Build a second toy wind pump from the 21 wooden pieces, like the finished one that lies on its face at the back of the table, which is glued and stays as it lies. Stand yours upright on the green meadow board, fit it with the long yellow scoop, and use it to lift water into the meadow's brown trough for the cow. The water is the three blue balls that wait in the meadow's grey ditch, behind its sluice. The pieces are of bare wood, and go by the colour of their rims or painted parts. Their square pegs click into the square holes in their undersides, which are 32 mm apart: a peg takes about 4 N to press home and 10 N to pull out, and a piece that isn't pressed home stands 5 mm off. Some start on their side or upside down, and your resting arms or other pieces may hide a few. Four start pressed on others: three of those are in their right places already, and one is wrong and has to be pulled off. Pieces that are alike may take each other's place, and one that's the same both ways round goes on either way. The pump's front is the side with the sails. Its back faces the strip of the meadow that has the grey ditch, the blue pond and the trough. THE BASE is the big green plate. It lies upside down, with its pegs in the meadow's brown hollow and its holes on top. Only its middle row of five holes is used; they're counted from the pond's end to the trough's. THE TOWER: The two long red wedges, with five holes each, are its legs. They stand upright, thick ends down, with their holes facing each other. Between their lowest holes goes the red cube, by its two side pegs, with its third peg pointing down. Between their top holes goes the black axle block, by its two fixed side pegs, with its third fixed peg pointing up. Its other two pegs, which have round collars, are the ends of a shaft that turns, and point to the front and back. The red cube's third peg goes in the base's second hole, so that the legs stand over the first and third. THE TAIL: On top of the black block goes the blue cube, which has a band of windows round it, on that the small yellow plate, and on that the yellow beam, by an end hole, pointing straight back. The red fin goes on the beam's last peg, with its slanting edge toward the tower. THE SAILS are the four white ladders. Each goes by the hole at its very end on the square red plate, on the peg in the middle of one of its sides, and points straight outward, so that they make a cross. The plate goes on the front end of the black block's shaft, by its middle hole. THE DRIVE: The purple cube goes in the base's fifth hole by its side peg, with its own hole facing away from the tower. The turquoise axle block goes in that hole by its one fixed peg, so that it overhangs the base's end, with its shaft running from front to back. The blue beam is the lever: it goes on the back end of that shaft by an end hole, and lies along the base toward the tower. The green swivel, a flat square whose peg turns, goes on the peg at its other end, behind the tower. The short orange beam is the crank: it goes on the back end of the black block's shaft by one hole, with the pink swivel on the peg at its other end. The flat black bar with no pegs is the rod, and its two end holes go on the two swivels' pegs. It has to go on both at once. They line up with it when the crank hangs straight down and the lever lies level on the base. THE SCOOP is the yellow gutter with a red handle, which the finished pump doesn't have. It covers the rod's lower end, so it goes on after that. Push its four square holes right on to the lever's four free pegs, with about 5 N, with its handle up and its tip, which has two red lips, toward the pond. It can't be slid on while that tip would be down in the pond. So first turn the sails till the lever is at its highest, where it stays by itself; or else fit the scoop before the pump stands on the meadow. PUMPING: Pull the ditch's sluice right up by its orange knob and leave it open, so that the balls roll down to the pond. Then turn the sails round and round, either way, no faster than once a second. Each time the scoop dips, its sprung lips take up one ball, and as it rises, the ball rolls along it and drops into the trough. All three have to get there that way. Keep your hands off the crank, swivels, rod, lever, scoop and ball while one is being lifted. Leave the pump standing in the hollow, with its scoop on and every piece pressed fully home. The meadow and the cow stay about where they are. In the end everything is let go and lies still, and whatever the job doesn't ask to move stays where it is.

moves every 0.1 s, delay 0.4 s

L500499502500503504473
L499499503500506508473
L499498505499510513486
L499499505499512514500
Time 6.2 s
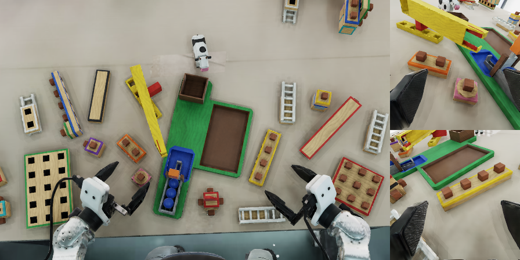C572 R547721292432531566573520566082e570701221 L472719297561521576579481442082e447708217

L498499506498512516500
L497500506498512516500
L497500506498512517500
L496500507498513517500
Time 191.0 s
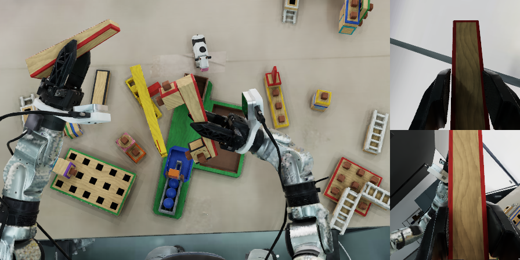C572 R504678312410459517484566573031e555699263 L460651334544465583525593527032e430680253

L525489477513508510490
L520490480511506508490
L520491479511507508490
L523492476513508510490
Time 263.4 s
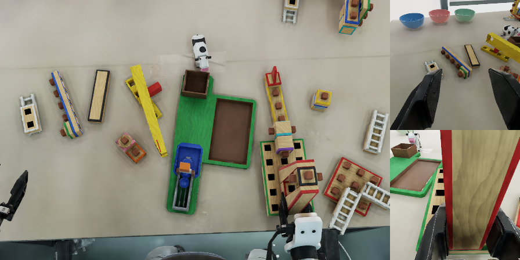C572 R549715285494523597600500506031e559693198 L422688293528526593596497472051e430646225

R502502500
hold
hold
hold
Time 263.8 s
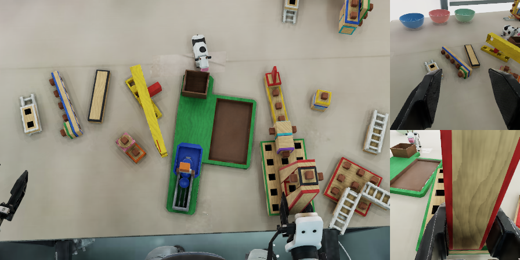C572 R550715285495523597600500505031e560693198 L422688293528526593596497472051e430646225

hold
hold
hold
hold
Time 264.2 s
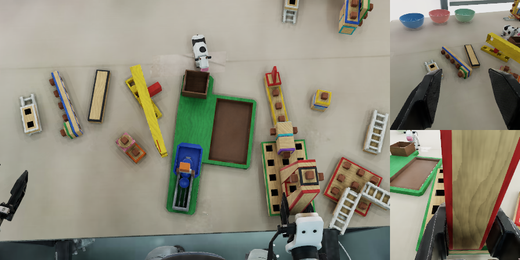C572 R550716284495524597600500505031e560693198 L422688293528526593596497472051e430646225

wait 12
R500501500
R500503500
R500504501
R500505500
R499506500
R498507499
R498507499
R498505499
R498503500
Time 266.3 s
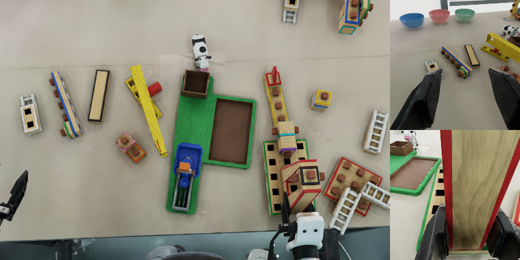C572 R551717285496524597600500504031e560694199 L422688293528526593596497472051e430646225

R498502500
R498502500
R497502499
R497502499
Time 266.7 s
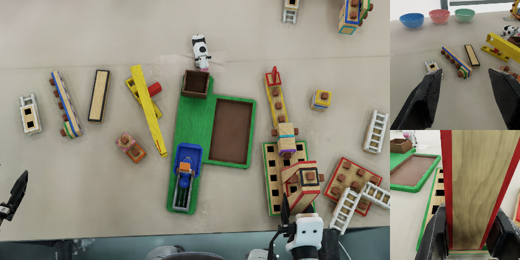C572 R551719285496524597600500504031e559694199 L422688293528526593596497472051e430646225

R498501499
hold
hold
hold
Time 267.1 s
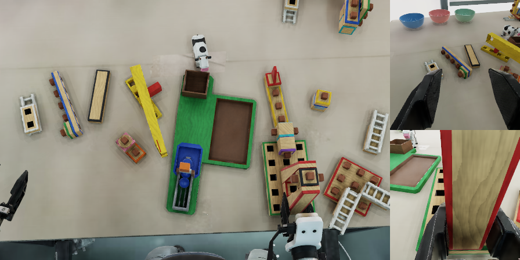C572 R551719285496523597600500504031e559695199 L422688293528526593596497472051e430646225

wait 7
L501499500e500500500
L505500502500502500500e500500501
L511502505499505499500e499502503
L518505508498508498500e497503505
L528510510496512497500e496506508
L538515511495516495500e494509511
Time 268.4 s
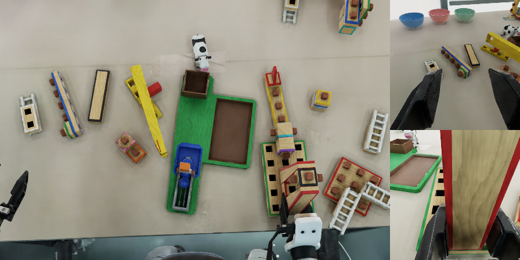C572 R550719285496523597600500504031e559695199 L422689293528526592596497472051e430646225

L549521512494521494500e492513514
L561526512493525493500e489517517
L573532511492530491500e487523520
L584537509491535490500e485529523
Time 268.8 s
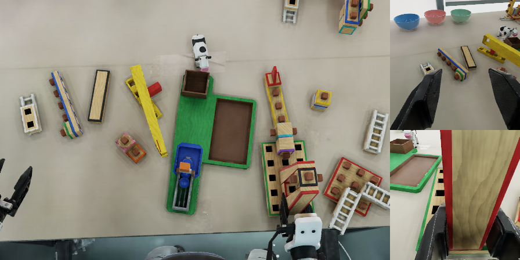C572 R550719285496523597600500504031e559695199 L425687295532526591595496468051e430646226

L594543505491539489500e482535526
L601545500491542489500e481541527
L601542495493542490500e482543526
L598536491495541492500e484545526
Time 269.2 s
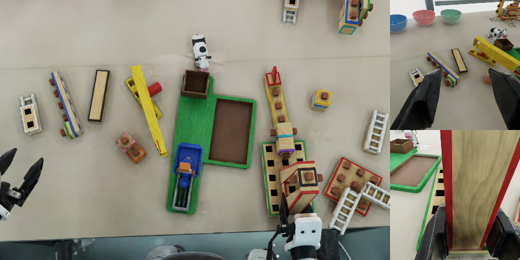C572 R550719285496523597600500504031e559695199 L431686299539528588592493461051e430646227

L594532487497540493500e486547525
L589527485499538494500e488549523
L582519486503535494500e489553520
L571507489508530494500e491555515
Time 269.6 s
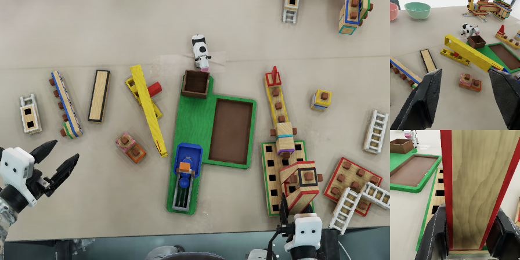C572 R550719285496523597600500504031e559695199 L446689302558529577582485444051e428649230

L559501491512525495500e493555510
L546501493513519496500e495556506
L535501496514513497500e497556503
L524499500514508497500e500556499
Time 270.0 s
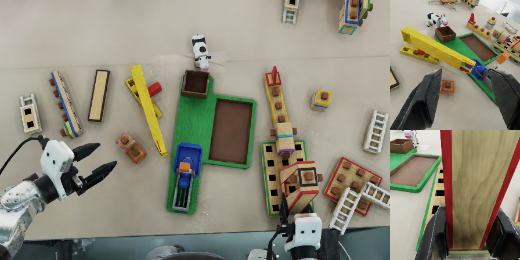C572 R550719285496523597600500504031e559695199 L463695301576531558565477427051e426656235

L513498504515502498500e502556496
L502498508515497498500e504556493
L491499511515492499500e506555490
L480499514514487500500e509553488
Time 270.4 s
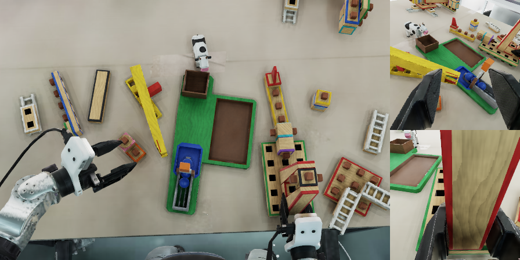C572 R550719285496523597600500504031e559695199 L473692301584528547553481417051e424664236

L470502514512482500500e511552485
L461505514511478500500e513550483
L453508512509475500500e515549482
L446511510507473500500e516546481
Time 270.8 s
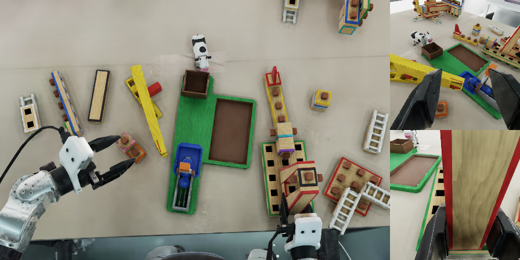C572 R550719285496523597600500504031e559695199 L472689302582525551555489417051e424674234

L441515507506471500500e518544480
L438518503504470500500e519542479
L437521499502469499500e520541479
L438524495501469498500e521539480
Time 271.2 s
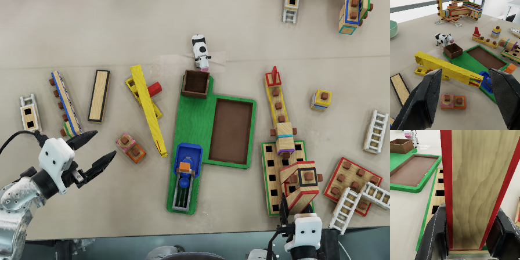C572 R550719285496523597600500504031e559695199 L462687305572524565568495427051e425681229

L439527492500470498500e521537480
L443529490500472498500e521535482
L447529489499474498500e521533483
L453531488499476497500e520531485
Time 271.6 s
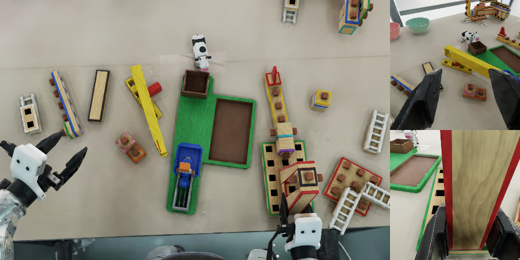C572 R550719285496523597600500504031e559695199 L448686305556525579582499443051e426685225

L460531490499479497500e519530487
L467531491499481496500e519529488
L470531492499483496500
L472531492499484496500
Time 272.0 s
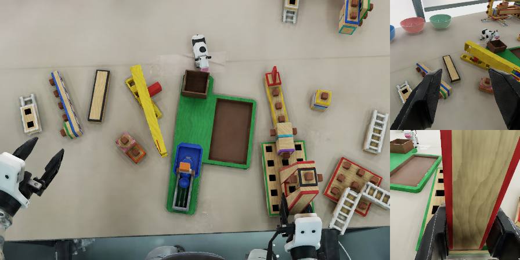C572 R550719285496523597600500504031e559695199 L439686303544525586589500455051e428687222

L472531493499484496500
L472531493499484496500
L474530493498485497500
L477526494498487497500
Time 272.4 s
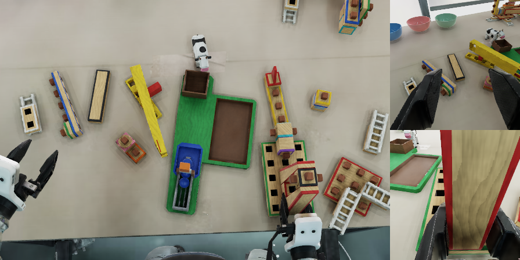C572 R550719285496523597600500505031e559695199 L436686302540526588591501459051e428688221

L481523495498489497500
L484520495499490497500
L488517496499492497500
L492512497499495498500
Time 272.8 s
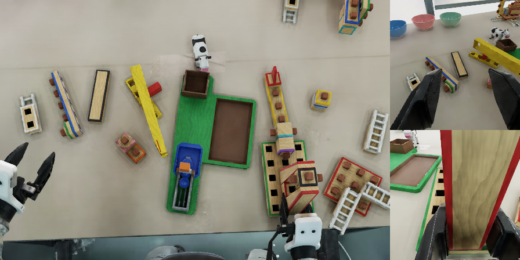C572 R550719285496523597600500505031e559695199 L434688302536525590593499463051e430690220

L495509498499497498500
L497506499
L498504499
L499502499
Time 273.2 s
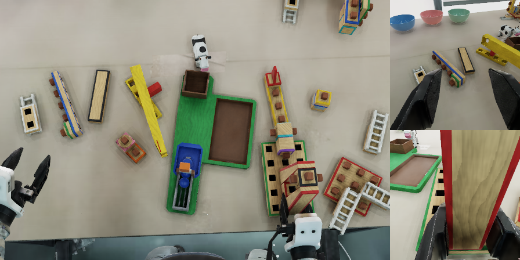C572 R550719285496523597600500505031e559695199 L430692301530526592595499470051e431693219

hold
hold
hold
hold
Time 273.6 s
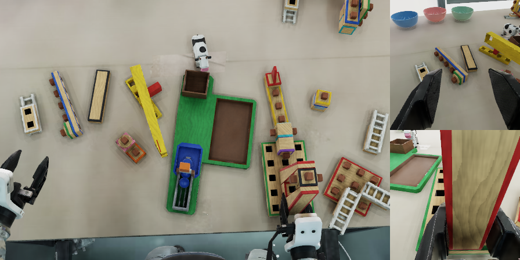C572 R550719285496523597600500505031e559695199 L429693301528526592596498472051e432694219

L505501499501504503500
R499500499 L509502498502508507500
R499500499500501500490 L514503496502512511500
R499500499 L516504496503514513500
R499499498 L518503496503516515500
R498499498 L519504495503517516500
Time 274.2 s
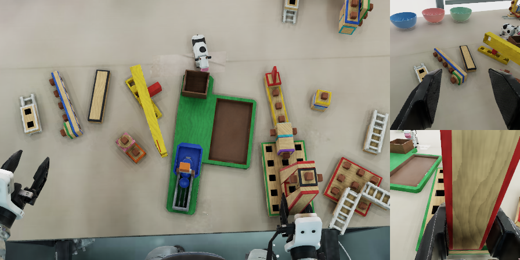C572 R550719285496523597600500505031e559695199 L430693300529526592596498471051e432694219

R498499498 L519504495503517516500
R498499499500501500490 L518505495503517516500
R498499499 L518504495503517516500
R498499499 L518505494503517516500
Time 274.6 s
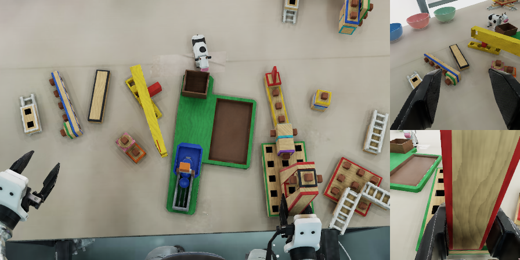C572 R550719284496524597600500504031e559694199 L435695299541528587587514453051e432693217

R499499498501501500490 L519505494503517515500
R499499498 L519505494503517515500
R499498498 L518504495503517515500
R499498499 L518504495503517515500
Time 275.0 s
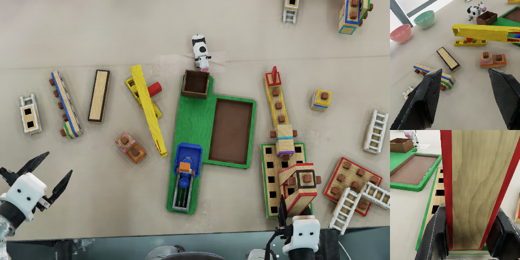C572 R550719284497524597600500503031e558694198 L441696297552533579573530439051e431692218

R498498499501502500490 L518504495503517515500
R498498499 L518505494503517515500
R498497498 L518505494504518516500
R498497499 L518505494504518515500
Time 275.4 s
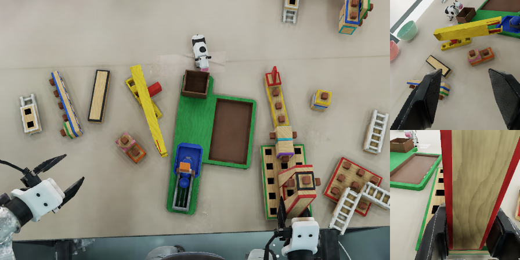C572 R549719283497524597600500503031e558694197 L448698295561543567549545426051e430690219

R498497499 L518504494503517515500
R498497499 L517504494503517515500
R498497499501501500490 L518504494503517515500
R498496499 L518504494503518515500
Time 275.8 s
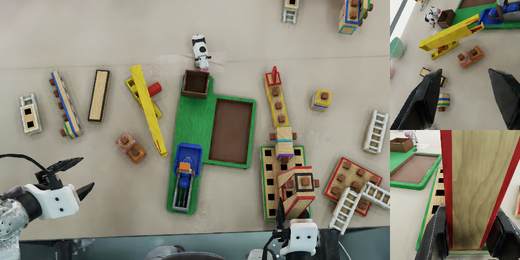C572 R549719282499524597600500502031e557693197 L454700293565552555523555420051e428688222

R498496499 L518505494503517515500
R498496499 L518505494503517515500
R498496499501501501490 L518506493503517515500
R498496499 L517505493502517515500
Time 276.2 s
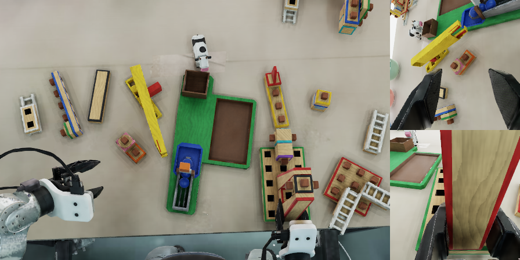C572 R548719282499524597600500501031e556693196 L459701291565563543496560420051e426685226

R498496499 L517506493502517515500
R498496500 L516506493502517515500
R498496500502501500490 L516507493502517515500
R498496500 L516507493502517515500
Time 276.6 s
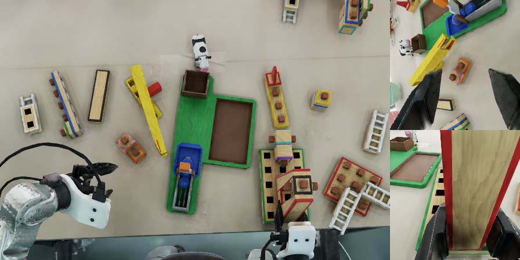C572 R548718281500525597600500500031e556692196 L465702289560573533468560426051e425681231

R498496499 L515508493501516515500
R498495499502501500490 L514509492501516515500
R498495499 L514509492501516516500
R498495500 L515508493501516516500e508494526
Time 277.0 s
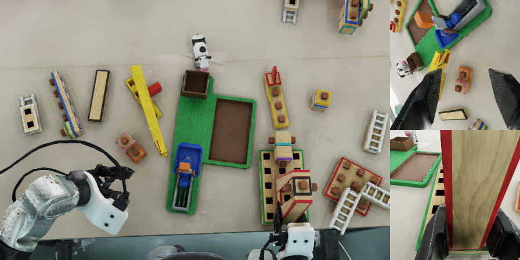C572 R547718280500525597600500500031e556692195 L470703288553581525445555437051e424678237

R498495500502501500490 L514508494501515516500e509492527
R498495500 L513510493500515516500
R498495500 L514510492500515516500
R498495500502501501490 L513507494501516516500
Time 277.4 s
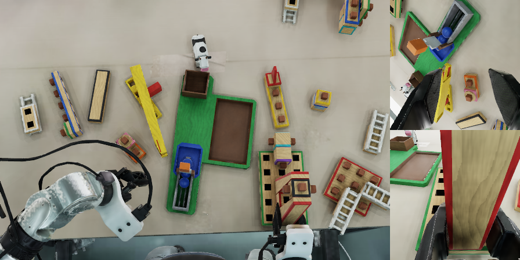C572 R547718280501525597600500499031e555692195 L476704286541589518424545454051e426677246

R498495500 L512506496502515516500e517490527
R498495500 L512506496503515516500e518484526
R498494500 L512508496502515516500
R498494500502501500490 L514509494501516516500
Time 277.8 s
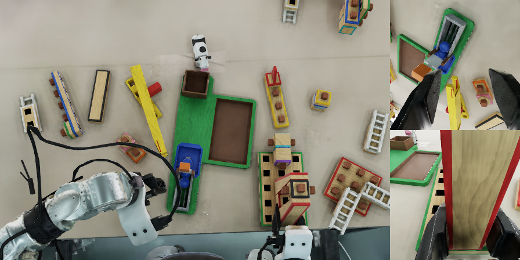C572 R547718279502525597600499499031e554691194 L483706284525596513407528475051e431676257

R498494500 L514509497502514515500
R498494501 L511510499502511514500
R499494501 L507508500501506509500
R499495501 L504507503501503505500
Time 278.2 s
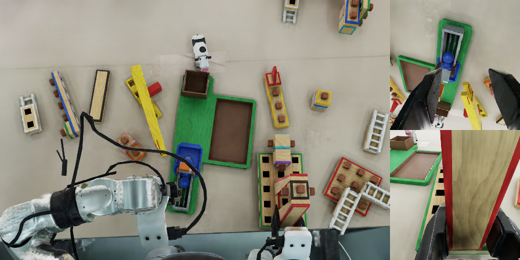C572 R546718278502525597600500498031e554691194 L488708283510599513401511497051e438672267

R499494501503501501490 L504507504e507488504
R499495501503501501490 L506506504502501502500e507485504
R499495501 L505506503
R499497501e505499501 L505508502500500502500
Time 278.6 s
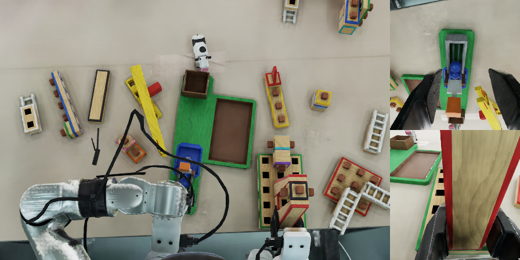C572 R546718278502526597600499498031e554691193 L492711282498599514401497511051e446668273

Re505499501 L505506505
L505504505502501501500e507487503
L503502504e505486502
L501500502
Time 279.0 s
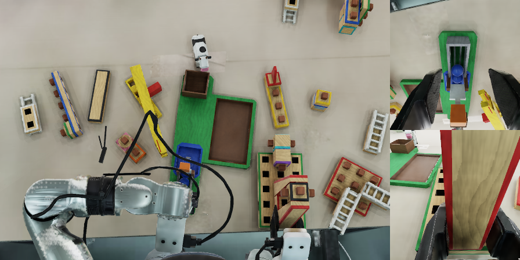C572 R546717278503524597600500497031e553691193 L493713282496599514401494513051e448666274

hold
L501498501
L502498502
L502498502
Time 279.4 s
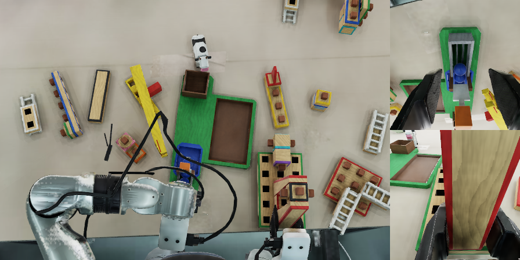C572 R545717278503523597600500497031e554690193 L494715284495598517401492515051e450664275

L502498501
L501498501
hold
hold
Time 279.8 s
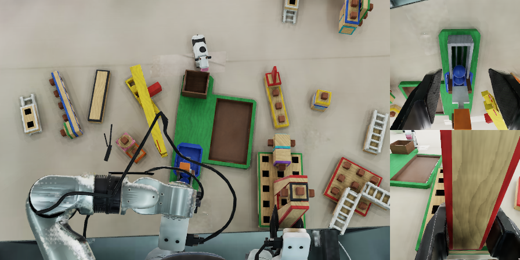C572 R545717278503523597600500497031e554690193 L494715283495599516401492514051e450663275

hold
hold
R501501500
R502502499
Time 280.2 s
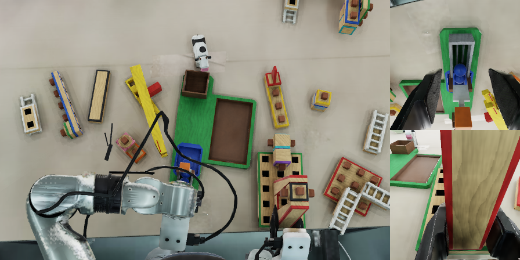C572 R545717278503523597600500497031e554690194 L494715284495599516401492514051e450663275

R502504499
R502505500
R501505500
R501504500
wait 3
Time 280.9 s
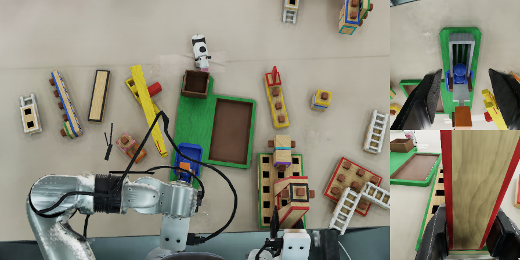C572 R546718278503524597600500497031e555691194 L494715284495599516401492514051e450663275

hold
L500511500
L501519500500500499500
L500523501
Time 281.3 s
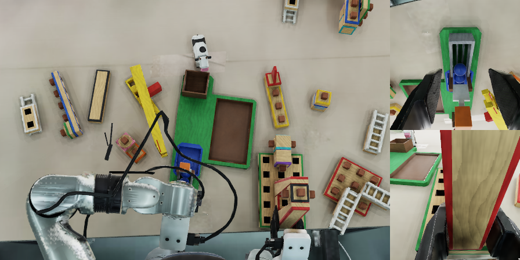C572 R546719278503523597600500496031e554691194 L494715284495599516401492514051e450663276

L500517503e502501501
L500514502e502498501
L498513501
L498513501
L499511501
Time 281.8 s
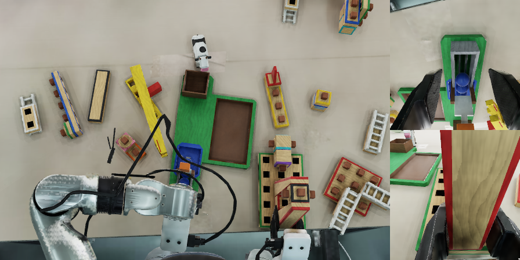C572 R546719278503523597600501496031e554691194 L495720283496599515401494514051e450666276

L499510501
L499510501
L499511501
L499508500
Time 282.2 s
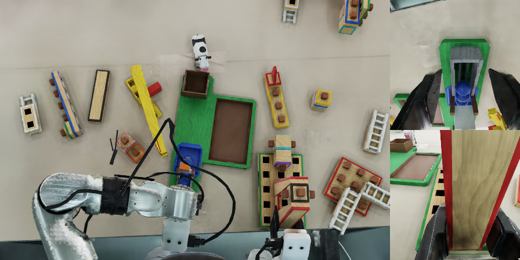C572 R546719278503523597600500496031e554691194 L495724283496599515401494514051e451666276

L499504501
L499502500e500496500
L499502500
L499502500
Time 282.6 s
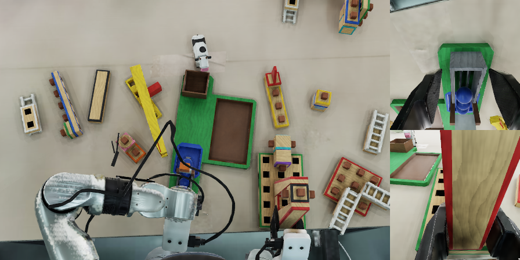C572 R546719278503523597600500497031e554691194 L495727283496599515401494514051e452668276

L499502499
hold
L499501499500500499460
L499500499500500499460
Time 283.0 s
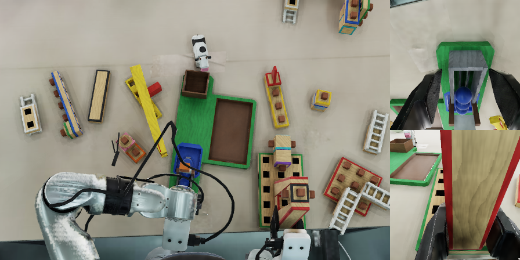C572 R546719278503523597600500497031e554691194 L495728284496599517401493514051e452667277

L499500499500500500464
L499500500500500500467
L499500500500500500467
L499500500500500500467
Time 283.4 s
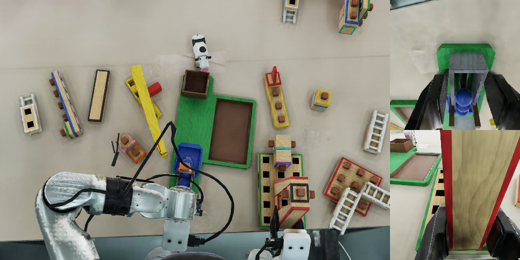C572 R546719278503523597600500497031e554691194 L495728283497599516401494514035e452667277

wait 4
L496501499500500501490
L493502498499500502490
L489502498499501503490
L486502497499502503490
L488502498499502503490
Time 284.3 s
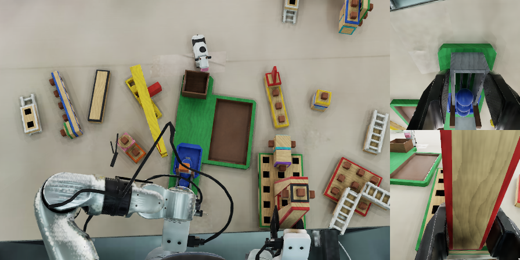C572 R546719278503523597600500497031e554691194 L495728283497599516401495514034e451667276

L488502497500502503490
L488502498500503503490
L488502497500503503490
L489502497499503503490
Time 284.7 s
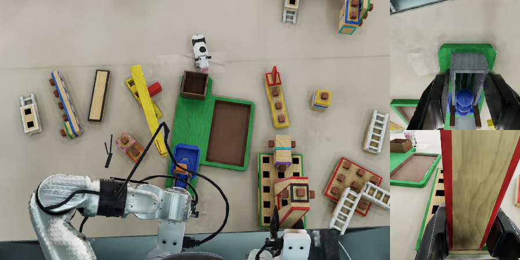C572 R546719278503523597600500497031e554691194 L493728283498599516401495516034e450667275

L488502497499503503490
L489502497499503503490
L490502497499502503490
L491502497499502503490
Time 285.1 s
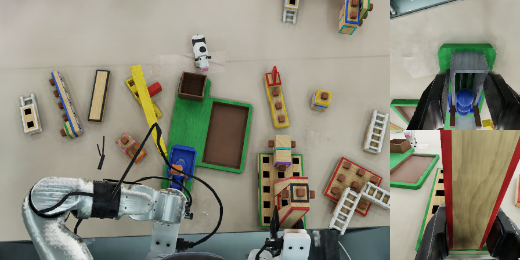C572 R546719278503523597600500497031e554691194 L490728282498599516402495518034e447666274

L492502497499502503490
L493502498500501503490
L494501498
L495501498
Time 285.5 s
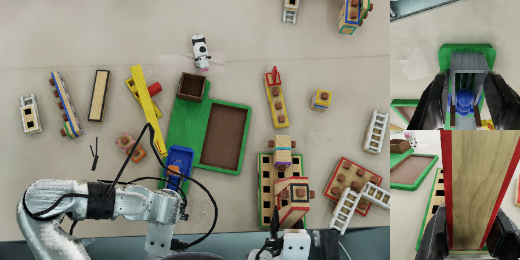C572 R546719278503523597600500497031e554691194 L488728282498599516402495520034e446665273

L495502498
L495502499
L496502499
L496501498
